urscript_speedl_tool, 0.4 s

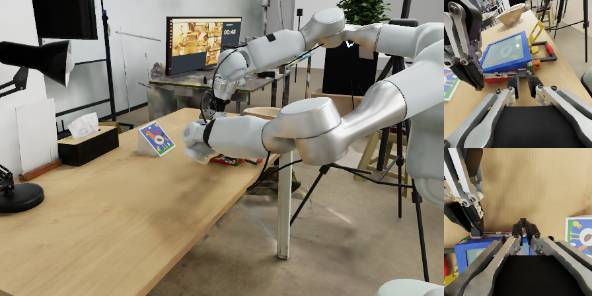R -66 433 1199, -33 93 -14, -88 -25 41, 11. L 20 450 1167, 24 51 83, 88 25 -40, 17. Camera 484, 0 33 94, 100 0 0

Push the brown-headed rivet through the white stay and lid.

speedl(in_tool([-0.014, -0.001, 0.000, 0.00, 0.00, 0.00]), a=5) # right
rq_move(255) # right
speedl(in_tool([0.000, 0.000, 0.000, 0.00, 0.00, 0.00]), a=5) # left
rq_move(244) # left
